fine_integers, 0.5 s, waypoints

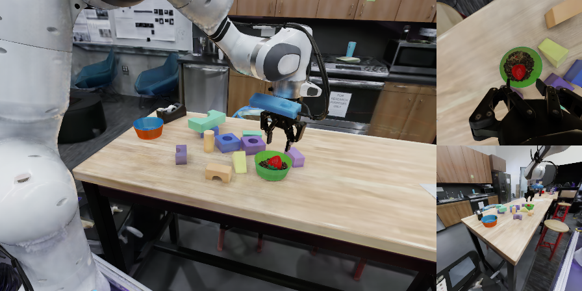R 557 -268 97, 0 1 -100, 26 97 1, 64. Camera -141 -401 478, 78 38 -49, 45 -89 2
55744,-26782,9656,4135,31133,82,6397

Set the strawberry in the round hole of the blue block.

55090,-26881,3515,8247,30335,40,6411
